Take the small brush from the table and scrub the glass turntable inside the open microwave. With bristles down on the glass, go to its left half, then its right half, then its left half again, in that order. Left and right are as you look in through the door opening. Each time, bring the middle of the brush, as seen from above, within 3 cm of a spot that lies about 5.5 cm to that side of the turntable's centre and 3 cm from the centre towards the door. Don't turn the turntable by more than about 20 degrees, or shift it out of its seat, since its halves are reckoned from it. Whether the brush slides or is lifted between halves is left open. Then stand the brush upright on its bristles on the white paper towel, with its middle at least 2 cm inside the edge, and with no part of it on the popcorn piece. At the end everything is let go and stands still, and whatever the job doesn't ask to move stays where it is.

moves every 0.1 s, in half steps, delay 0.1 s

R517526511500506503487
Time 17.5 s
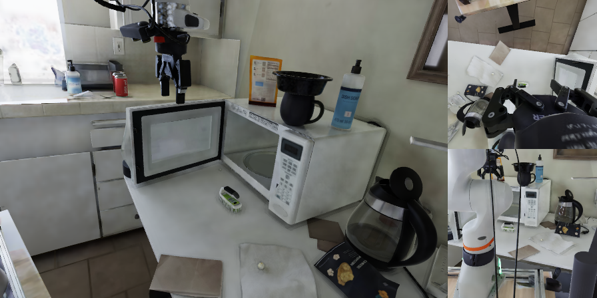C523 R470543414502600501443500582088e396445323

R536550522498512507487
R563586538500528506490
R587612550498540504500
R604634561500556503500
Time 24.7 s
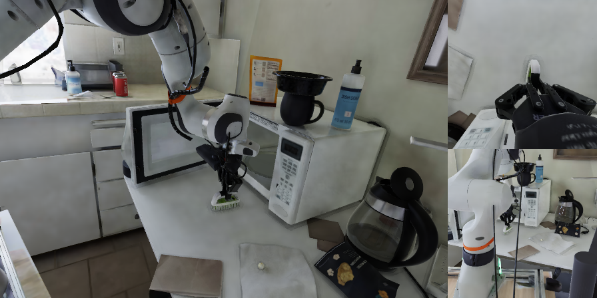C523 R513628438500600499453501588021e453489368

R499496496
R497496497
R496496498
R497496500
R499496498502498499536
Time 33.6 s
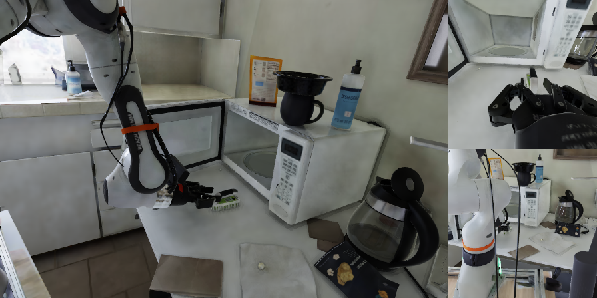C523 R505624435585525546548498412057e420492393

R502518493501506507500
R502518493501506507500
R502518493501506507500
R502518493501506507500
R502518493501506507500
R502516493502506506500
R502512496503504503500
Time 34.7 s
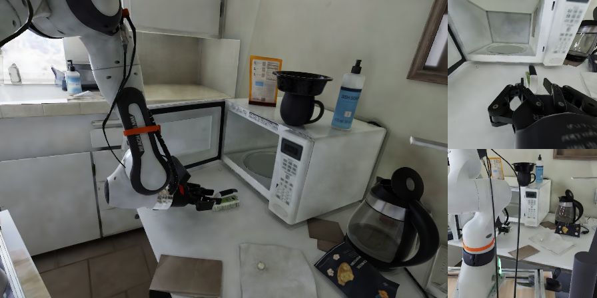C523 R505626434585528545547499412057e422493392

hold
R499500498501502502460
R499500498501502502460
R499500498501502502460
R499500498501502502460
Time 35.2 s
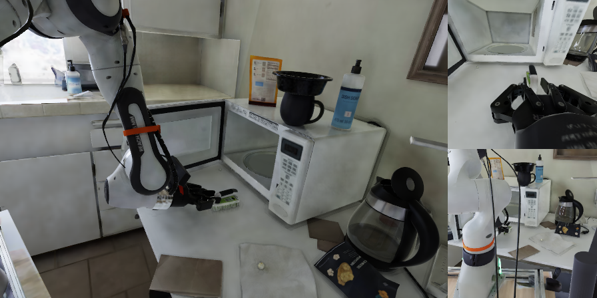C523 R505626434585528545547499412038e422493392

R500500497500502500466
R500500497500502500476
R500500497500502500479
R502500499500502500479
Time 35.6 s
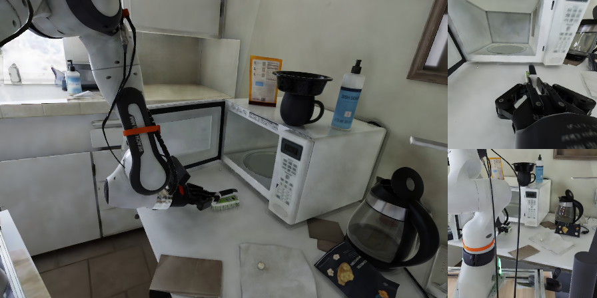C523 R505626434585528544546500411020e422492392

R502500499500500500479
R500500500
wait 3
R500478500
R500454500
R501420504
R501388507
R506374535497496500490
R506372563497492500490
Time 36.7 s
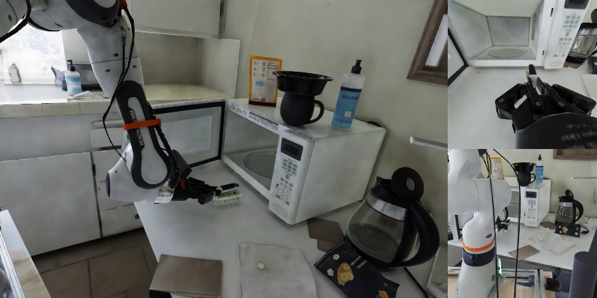C523 R506619437586527544546501411020e421488390

R508400593494488500490
R510432612494484500490
R513460615496484498490
R516480612495484497490
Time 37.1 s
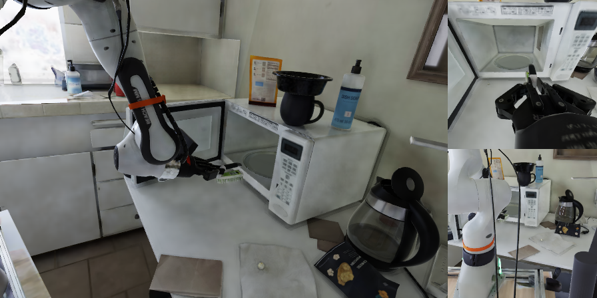C523 R508606449584528547548502412020e420480385

R515492602495484497490
R515500595495486497490
R514504582495486497490
R514506572495488497490
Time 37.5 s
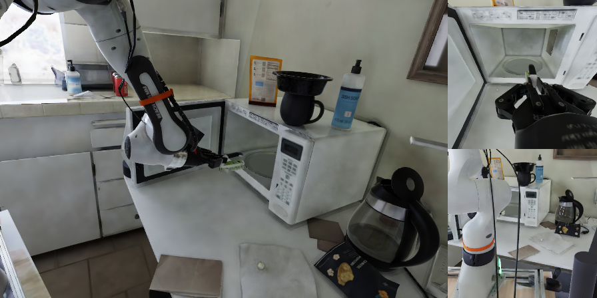C523 R510603463582527551552502415020e421482387

R510506549496490498490
R506506532496492498490
R501504517496494498490
R499502511495494497490
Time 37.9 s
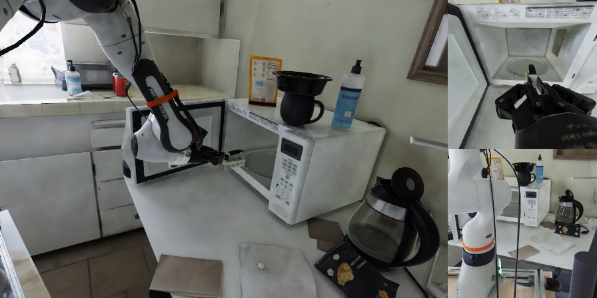C523 R512603470581527552554502416020e422486388

R498500510495494497490
R498500510495494497490
R496500508496494498490
R496500508496494498490
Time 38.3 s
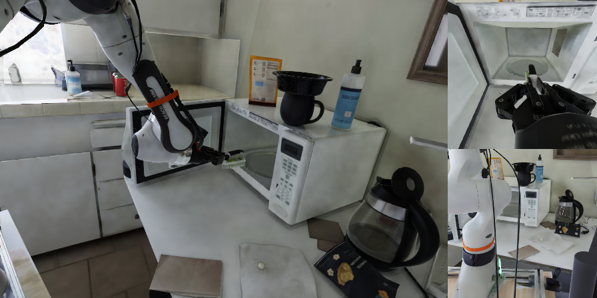C523 R512603470581527553554502416020e422486389

R496500508496494498490
R496500508496494498490
R496500508496494498490
R498500507496496498490
R498500504
hold
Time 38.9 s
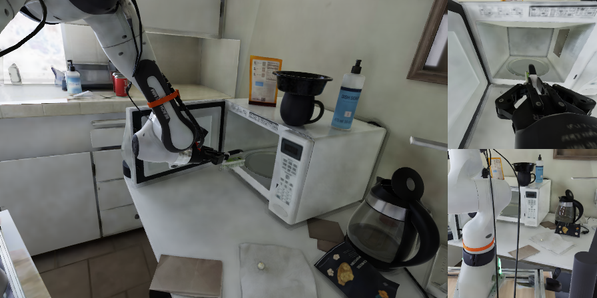C523 R511603471580527554556501417020e422486389

hold
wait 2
R516500516
R530502530
R551506548
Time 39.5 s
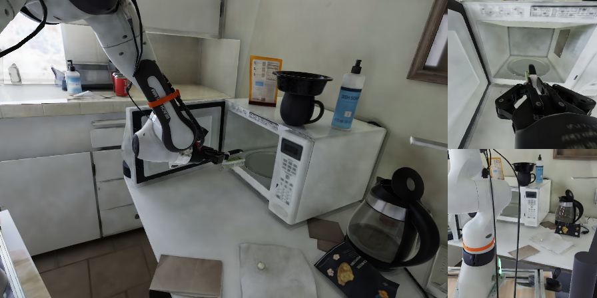C523 R512603472580528554556500417020e423487389

R567510561
R582514575
R589518584
R593522592
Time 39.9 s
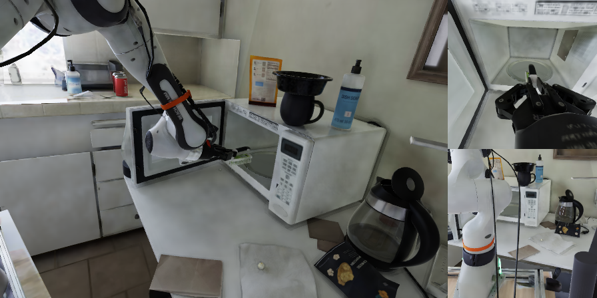C523 R521603479579528554556500417020e427493390

R593524594
R586530592
R579536590
R565544584
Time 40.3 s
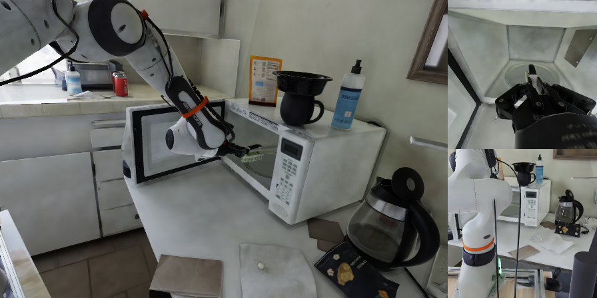C523 R534604490580528554556499417020e435506391

R554550580
R542552572
R533552564
R524548556
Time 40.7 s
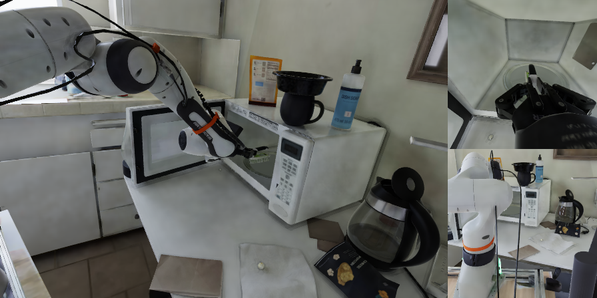C523 R543609499580529553555498417020e441524390

R516542550
R505530537
R499520527506498500490
R489518517
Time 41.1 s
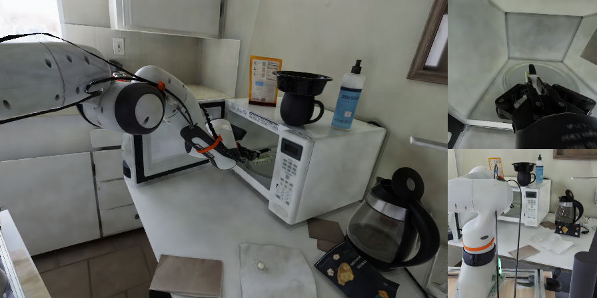C523 R548613503580528553555498417020e445541386

R483518514
R479518512
R479518512
R479518510
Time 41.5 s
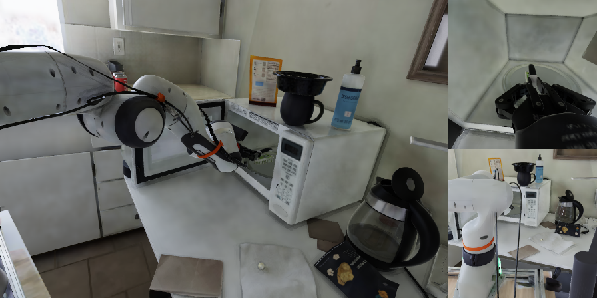C523 R548613504580527554556499417020e446546384

R479518510
R479518510
R479518510
R479518510
R479518510
R479518510
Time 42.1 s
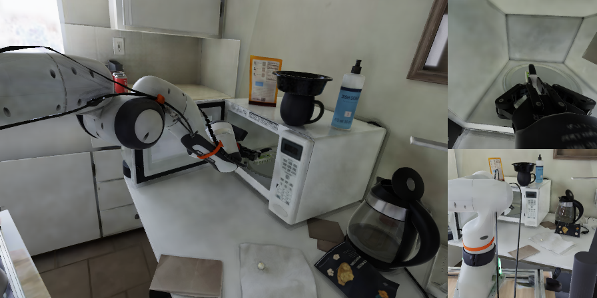C523 R548613504580527554556499417020e446547384

R481518508
R481518508
R484522506
R487526503
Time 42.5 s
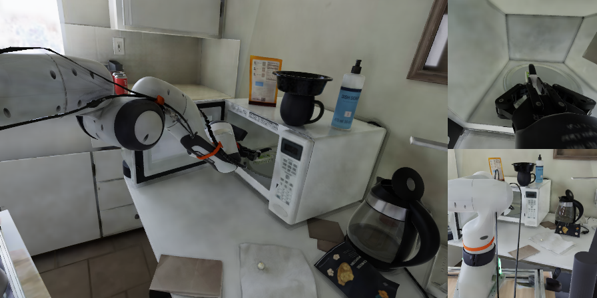C523 R548613505580527554556499417020e446548384

R493526495
R499526490500502503490e499526490
R509522482
R515516474500504503490
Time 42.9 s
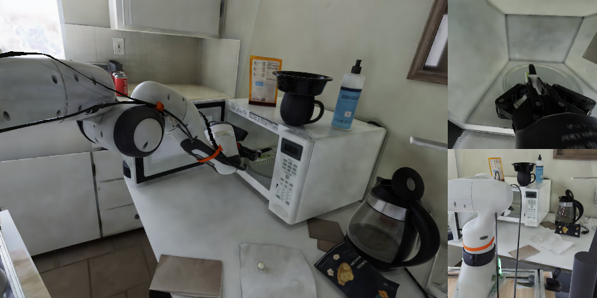C523 R549613504580526554556500417020e446551383

R520512470500506503490e510464505
R523510468498506504490
R523510468498506504490
R524510467498506504490
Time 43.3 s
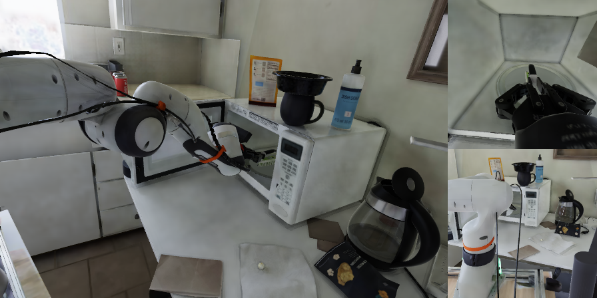C523 R553613500581526552554499416020e447550382

R521508469500506503490
R520508470500506503490
R520508470500506503490
R521508469500506503490
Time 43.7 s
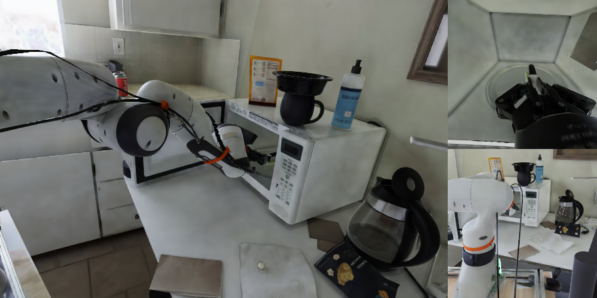C523 R559613496583527549551499414020e449549381

R521510469500506503490
R523512468500506503490
R521514469500506503490
R521516469500506503490
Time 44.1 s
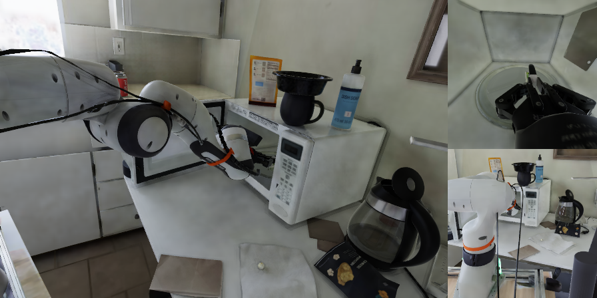C523 R563613491584527547549499413020e451549379

R516516473500506503490
R513516476
R496516493
R481516508
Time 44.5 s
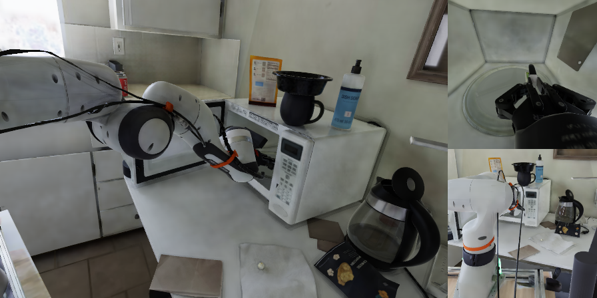C523 R568613486585527545546499411020e452549378

R467514523500498503490
R457510533500496503490
R450510540500494503490
R447508542500494503490
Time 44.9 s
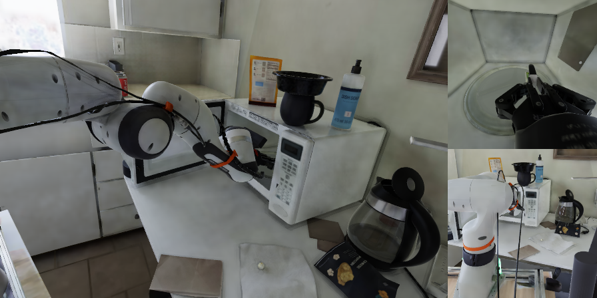C523 R567613488585527545547499412020e452549378

R448508541500494503490
R448508538500494503490
R450508537500494503490
R450508537500494503490
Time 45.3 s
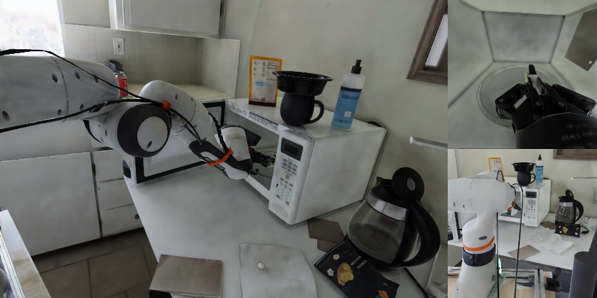C523 R561613493584526548550499413020e450549380

R450508537500494503490
R449508535500494503490
R449508535500494503490
R449508535500494503490
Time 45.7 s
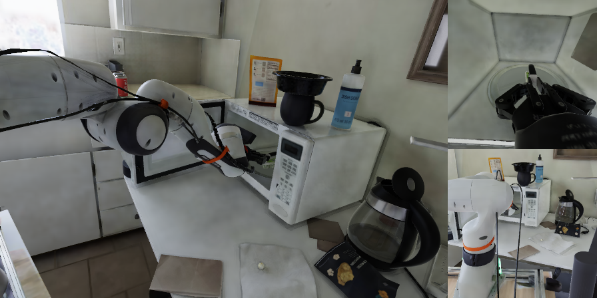C523 R557613497583526550552499415020e448549382

R458508528501496504490
R461508525500496506490
R463508521500496506490
R464508520e496470514
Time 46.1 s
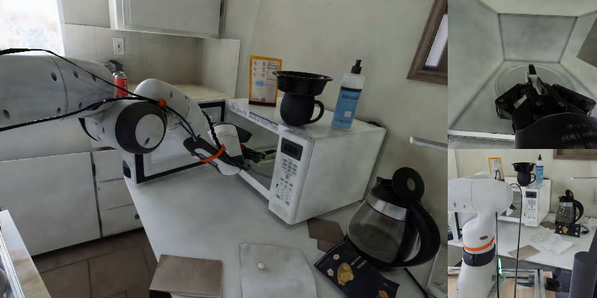C523 R553613501581526552554499416020e447549383

R464508520
R466510518500496503490
R469512516
R469512516
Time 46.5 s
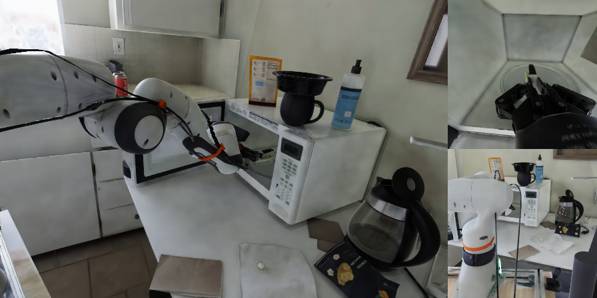C523 R550613503580527553555500417020e446548383

R472512513
R473512512
R475512511
R476512509
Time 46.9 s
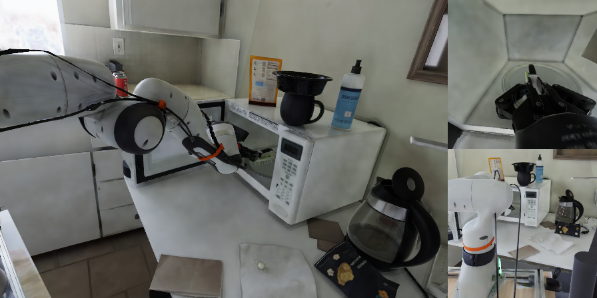C523 R549613504580527554555501417020e446548384

R480512507
R486512502
R492512496
R498512494
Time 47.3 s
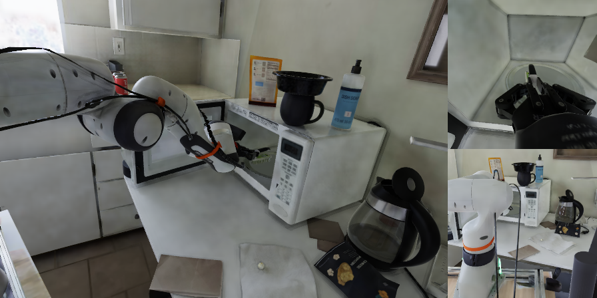C523 R546613506580527554556500417020e445547385

R501512492
R502512493
R502512493
R502512493
R502512493
R502512493
R502512493
R502512493
R497490490
R491470489
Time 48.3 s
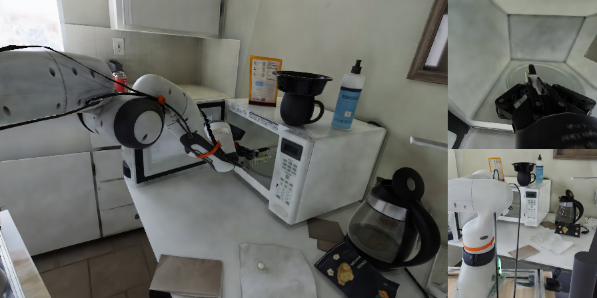C523 R546613506580527554556500417020e445545385

R481436487
R473404484
R457394455
R466410450
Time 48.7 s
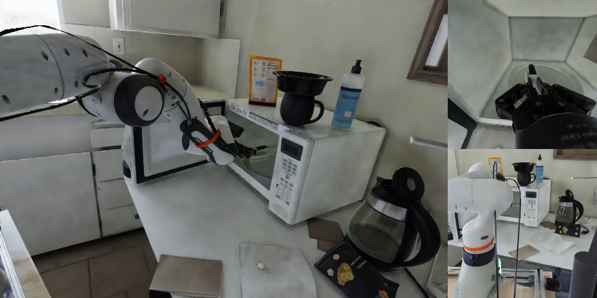C523 R543609506579528555556502417020e444533388

R449432415
R433472374493504501490
R420474356496504498490
R408478342
